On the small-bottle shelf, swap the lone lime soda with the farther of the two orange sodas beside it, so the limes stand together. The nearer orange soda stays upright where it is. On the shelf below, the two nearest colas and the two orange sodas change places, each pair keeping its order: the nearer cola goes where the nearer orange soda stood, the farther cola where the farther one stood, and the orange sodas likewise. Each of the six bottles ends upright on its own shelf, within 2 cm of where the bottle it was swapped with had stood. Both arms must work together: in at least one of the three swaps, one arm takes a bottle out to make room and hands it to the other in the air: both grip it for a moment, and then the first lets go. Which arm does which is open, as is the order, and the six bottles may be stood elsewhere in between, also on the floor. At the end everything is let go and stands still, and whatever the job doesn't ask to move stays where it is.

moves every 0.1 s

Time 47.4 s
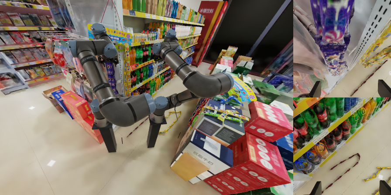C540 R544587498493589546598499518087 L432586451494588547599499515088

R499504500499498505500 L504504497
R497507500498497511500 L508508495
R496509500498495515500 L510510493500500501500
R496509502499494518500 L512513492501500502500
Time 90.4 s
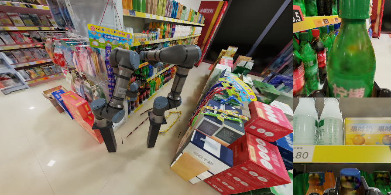C540 R478566549424466555558501582033 L504643513526521594596500473062

R517499487507500510490
R516492489506500508490
R515485489505500507490
R515476489503500504490
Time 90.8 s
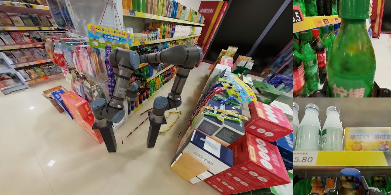C540 R482565546426457553558501582033 L504643513526521594596500473062

R515468489501500502490
R516469487499500499490
R516472486497500496490
R516480483496500494490
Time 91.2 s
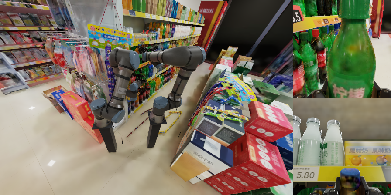C540 R486558543426458553558501581033 L504643513526521594596500473062

R515487482495500492490
R513492480494500491490
R511495479494500491490
R506497478495499492490
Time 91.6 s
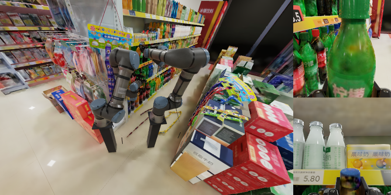C540 R489556539424466555558501581033 L504643513526521594596500473062

R502498477496499494490
R496499477498498496490
R492499478499498497490
R489500478
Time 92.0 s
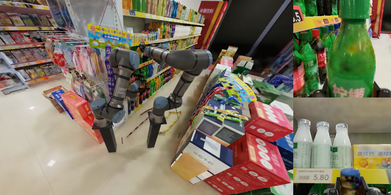C540 R489555533422470555557501582033 L504643513526521594596500473062

R487501478
R486501479
R486500479500498500490
R485500479
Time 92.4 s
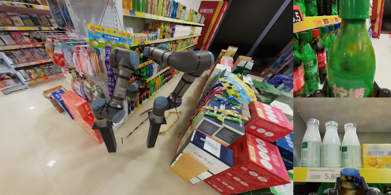C540 R486555528421471554556500583033 L504643513526521594596500473062

R486500480
R486501480500498500490
R486501480
R486501480500498499490
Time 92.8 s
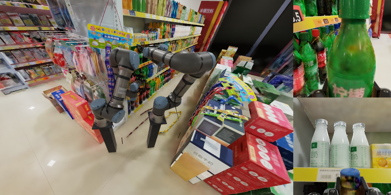C540 R483555523420471553555500583033 L504643513526521594596500473062

R485501480
R485501480
R485501480501498499490
R485501479
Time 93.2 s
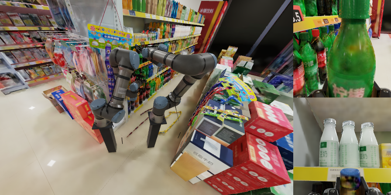C540 R479555518419471552554500584033 L504643513526521594596500473062

R486501480
R485501484502498502490
R483501488504498505490
R486501492503499505490
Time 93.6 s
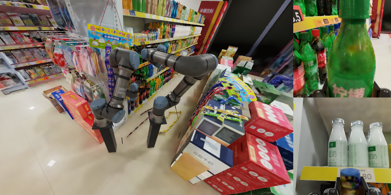C540 R476555514419469550553499585033 L504643513526521594596500473062

R487501497504499506490
R488501501505499507490
R489502505506500508490
R488503507506500509490
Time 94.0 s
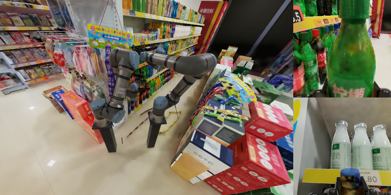C540 R473555514421463548553498585033 L504643513526521594596500473062

R491503506505500508490
R491502506505500508490
R491502506505500508490
R491502506505500507490
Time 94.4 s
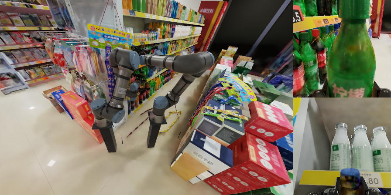C540 R471556516424455546553498585033 L504643513526521594596500473062

R491502506505500507490
R492502505504500507490
R492502505504499507490
R493502504504499506490
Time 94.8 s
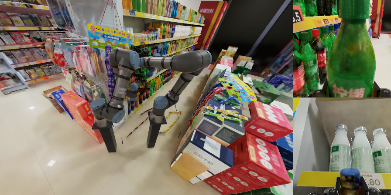C540 R469556517427449545553498585033 L504643513526521594596500473062

R494502503503499505490
R495503503502500503490
R495503503502500503490
R496503503
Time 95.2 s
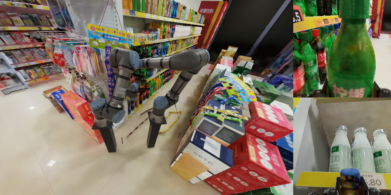C540 R468556518428445543553498585033 L504643513526521594596500473062

R496504503
R496504503501500502490
R496504502
R496504502
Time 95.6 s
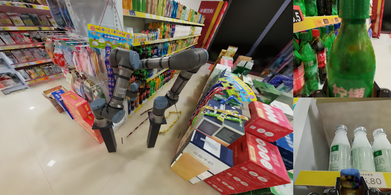C540 R467557518429444543553498585033 L504643513526521594596500473062

R496503502
R497503502
R497503502
R497504501
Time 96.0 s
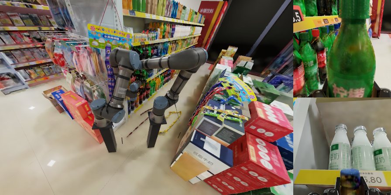C540 R467557519429443543553498585032 L504643513526521594596500473062

R497504501
R497504501
R497505502
R497504502
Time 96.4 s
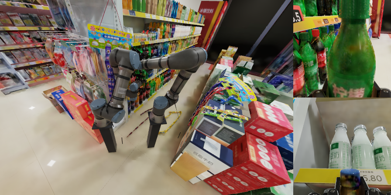C540 R466558519430443543553498585032 L504643513526521594596500473062

R497504501
R498503501
R498502500
R499502500
R499502500
hold
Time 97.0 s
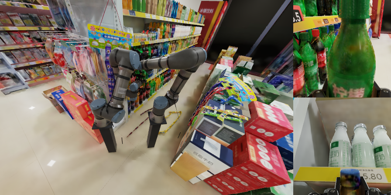C540 R466559519429443543553498585032 L504643513526521594596500473062

hold
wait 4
R499504501
R499508501
R498514502
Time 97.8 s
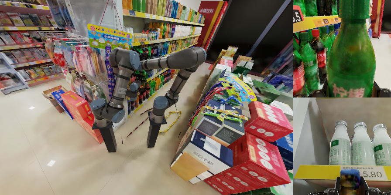C540 R466560519429443543553498585032 L504643513526521594596500473062

R497518502
R494518504499500499490
R491516506498500497490
R487511509496500494490
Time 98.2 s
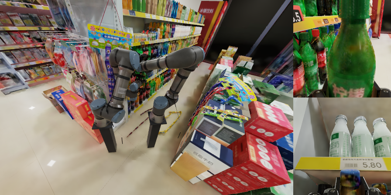C540 R464564520429444543553498585032 L504643513526521594596500473062

R484508512494500492490
R482503513493500491490
R482502513493500490490
R485500511494500492490
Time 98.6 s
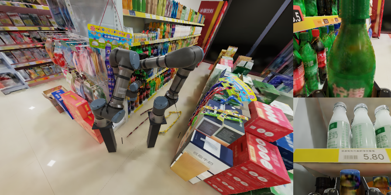C540 R460566523425452546553499585032 L504643513526521594596500473062

R486500510495500492490
R487500509495499492490
R487500508495499492490
R488500508495500493490
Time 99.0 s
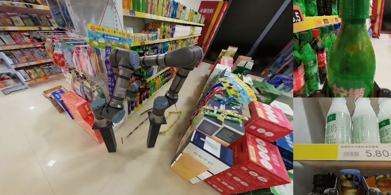C540 R457566525422459547552499585032 L504643513526521594596500473062

R489500508495500493490
R490499507496500494490
R491499507496500495490
R492499506496500495490
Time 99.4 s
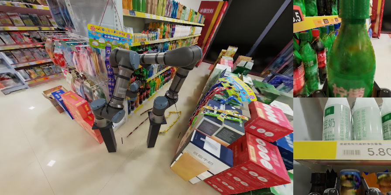C540 R455566527420465549552500585032 L504643513526521594596500473062

R494499504497500496490
R494499504497500496490
R495499504498500497490
R495500504498500497490
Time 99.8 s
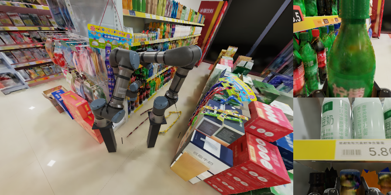C540 R453566528419469550552500585032 L504643513526521594596500473062

R495500503498500497490
R495500503498500497490
R495499503498500497490
R496499503
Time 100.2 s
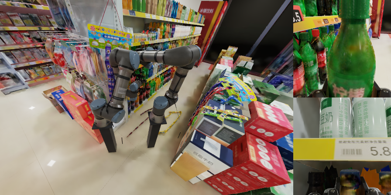C540 R452567529418472550552500585032 L504643513526521594596500473062

R496499503
R496499503499500498490
R497499502
R498500502499500498490
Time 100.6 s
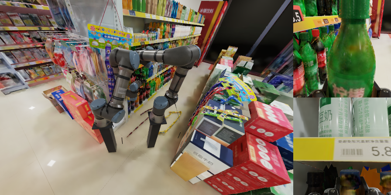C540 R451567529418474551552500585032 L504643513526521594596500473062

R498501501
R498502501
R498502501499500499490
R498503501499500499490
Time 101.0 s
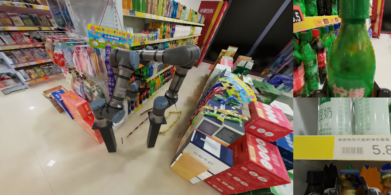C540 R451567530418475551552500585032 L504643513526521594596500473062

R499502501
hold
hold
hold
hold
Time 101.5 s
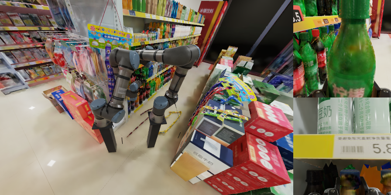C540 R450568530417476551552500585032 L504643513526521594596500473062

R500501500499500499518
R500501500499500499518
R500501500499500499518
R500501500500500500517
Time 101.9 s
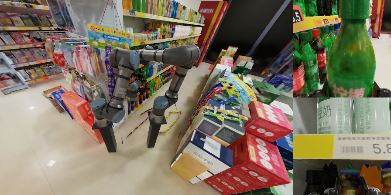C540 R450568530417477551552501585039 L504643513526521594596500473062

R500500500500500500518
hold
hold
hold
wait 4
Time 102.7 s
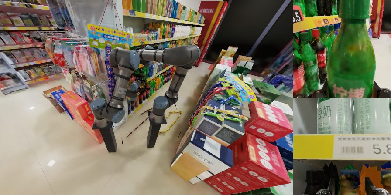C540 R450568530417476551552501585050 L504643513526521594596500473062

hold
R504501498
R508501495
R513501492
R517500489
R519500488
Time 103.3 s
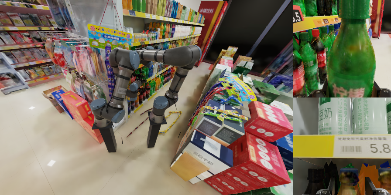C540 R453568528417477551552501585050 L504643513526521594596500473062

R520500487499500499500
R521502488
R521503488
R521506489
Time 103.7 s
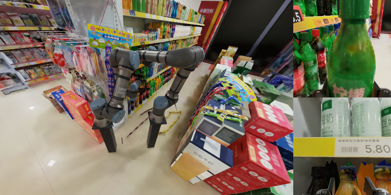C540 R458568526417477551553501585050 L504643513526521594596500473062

R521508490499500499500
R521510490
R521511491499500498500
R521512491
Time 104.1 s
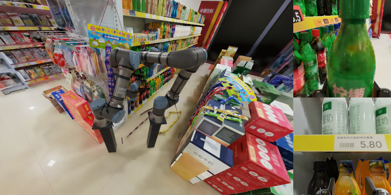C540 R463571523417479552553501585050 L504643513526521594596500473062

R520512491
R520512492499500498500
R519513492
R519513492
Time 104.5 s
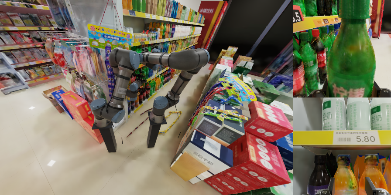C540 R467574522417480552553501585050 L504643513526521594596500473062

R519513492499501498500
R520513492
R520513492
R520514492499501498500
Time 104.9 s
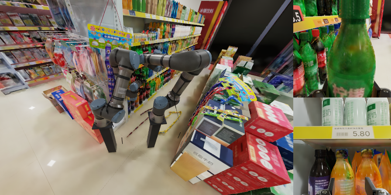C540 R472577520417482553553500585050 L504643513526521594596500473062

R519513492
R519513492
R519513492499500499500
R519513492
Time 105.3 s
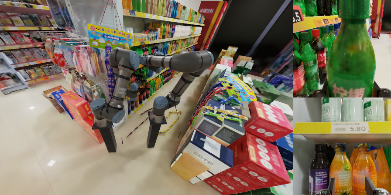C540 R476581518417483553554500584050 L504643513526521594596500473062

R519514492499500499500
R519514492
R519514492499501498500
R519514492
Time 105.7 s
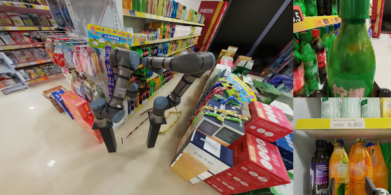C540 R481584516417484553554501584050 L504643513526521594596500473062

R519513492
R518514492
R518514492499501499500
R518514492
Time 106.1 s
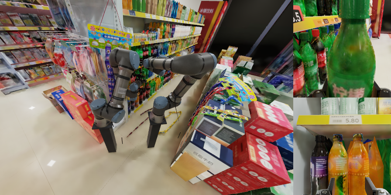C540 R485587515417486554555500584050 L504643513526521594596500473062

R518515492
R518515492
R518515492499500499500
R519515492
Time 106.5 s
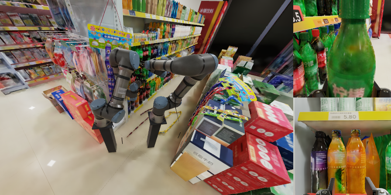C540 R490591513417486555555501583050 L504643513526521594596500473062

R518514492
R518514492499501499500
R518515492
R518515492
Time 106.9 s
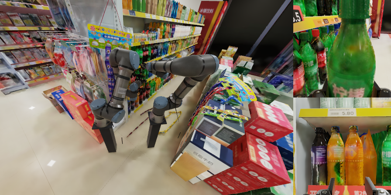C540 R494595511418488555556501583050 L504643513526521594596500473062

R518515492
R518515491
R518515491500501499500
R518515491
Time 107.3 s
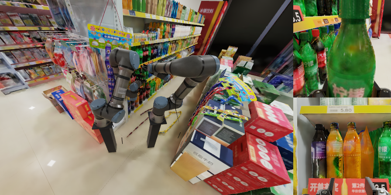C540 R498599509418488556556501583050 L504643513526521594596500473062

R517515492
R517515492
R517515492499500499500
R517515492
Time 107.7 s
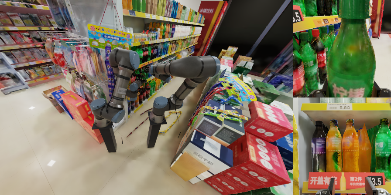C540 R503602508418489556557500582050 L504643513526521594596500473062

R517516492
R516517493499501499500
R515517493
R512514495
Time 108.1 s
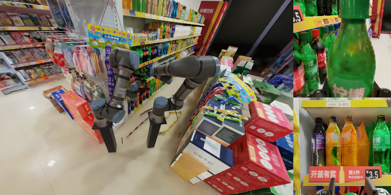C540 R506606506418490557557501582050 L504643513526521594596500473062

R509514496
R507514497
R506514497
R504514498
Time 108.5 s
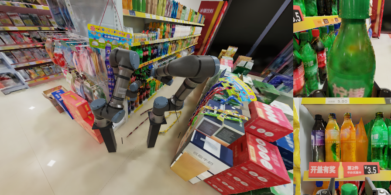C540 R508609505418490557557500582050 L504643513526521594596500473062

R503514498
R501513499
R500512499
R500511500
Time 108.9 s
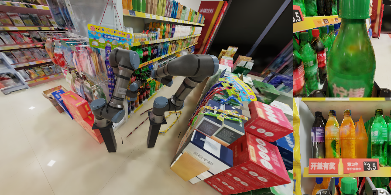C540 R509612505418490557557500582050 L504643513526521594596500473062

R500510500
R500509500
R500508500
R500507500
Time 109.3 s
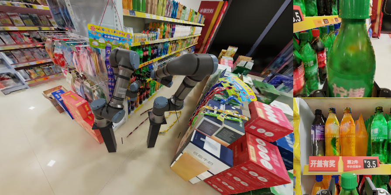C540 R509615505418490557557500582050 L504643513526521594596500473062

R500507500
R500506500
R500506500
R500504499
